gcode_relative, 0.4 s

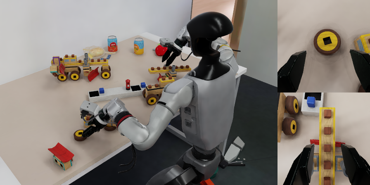R 365 -163 121, 23 55 -81, 93 -36 2, 41. L 257 353 46, 54 45 -71, 64 -77 0, 66. Camera -525 738 754, 65 -54 -54, -64 -77 -1

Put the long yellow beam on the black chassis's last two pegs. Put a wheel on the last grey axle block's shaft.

T1 G91 G1 X8.2 Y17.4 Z-27.5 A0.0 B0.2 C0.2 S46.9
T2 G91 G1 X19.0 Y17.0 Z-24.3 A0.0 B0.1 C0.0 S66.5
